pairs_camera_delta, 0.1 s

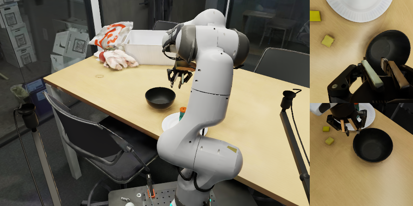R 113 -94 1374, -21 80 56, -97 -10 -22, 39. Camera 842, -1 -82 -57

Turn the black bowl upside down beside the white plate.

position x=+7 y=+5 z=+17 rotation rx=-1.5 ry=+2.3 rz=-0.2 grip=+1
